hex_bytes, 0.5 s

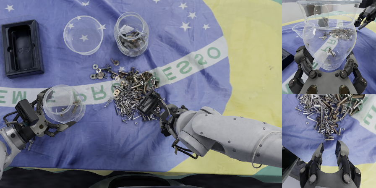R 79 1017 112, -28 93 23, 63 0 78, 38. L -227 989 147, 80 10 60, 60 0 -80, 108. Camera 1050, 0 98 18, 100 0 0

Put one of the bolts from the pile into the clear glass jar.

7F98058F3800800800B7E80080080080080080040A
